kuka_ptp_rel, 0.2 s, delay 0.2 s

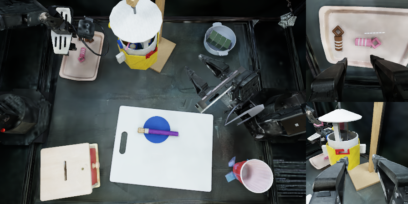R joints 18 -12 52 77 -75 -49, 95 -115 269, 77 64 -1, 64 -77 2, 40. L joints 53 -3 37 4 45 51, 272 285 85, 18 -6 -98, -98 3 -18, 39. Camera -117 2 721, 24 -2 -97, -1 -100 1

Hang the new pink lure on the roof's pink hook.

R: GRIP(40.4)
L: PTP_REL {A1 -0.23, A2 -0.34, A3 0.67, A4 0.51, A5 -0.17, A6 21.35}
L: GRIP(40.4)
